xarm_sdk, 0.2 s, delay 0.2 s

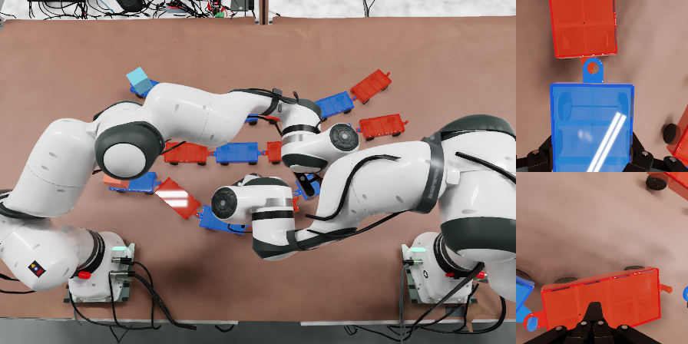R 124 -3 59, 16 -30 -94, 41 -85 34, 0. L 220 -166 67, 2 1 -100, 90 44 2, 72. Camera -93 17 1041, 34 1 -94, 0 -100 -1
right.set_servo_cartesian([124.0, -2.6, 59.1, 160.2, -0.8, 26.0])
right.set_gripper_position(0)
left.set_servo_cartesian([220.0, -166.0, 67.2, 178.9, -0.1, 116.0])
left.set_gripper_position(683)

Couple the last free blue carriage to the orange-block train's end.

right.set_servo_cartesian([124.8, -1.6, 50.9, 160.1, -1.6, 25.9])
left.set_servo_cartesian([217.0, -171.8, 59.0, 180.0, -0.2, 117.0])
left.set_gripper_position(306)
